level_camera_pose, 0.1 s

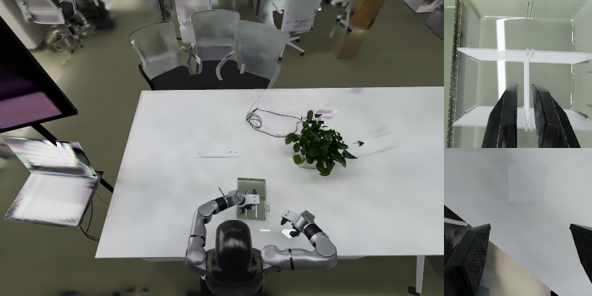R 334 1099 252, 0 100 -1, 65 1 76, 66. L 136 1147 379, 51 86 -2, -5 0 -100, 11. Camera 1192, -1 83 55, 100 2 0
R583775313500600499565501576066 L534787345551586498495500400011

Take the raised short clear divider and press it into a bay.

R583775313500600499565501576067 L535783345553585498495501400012
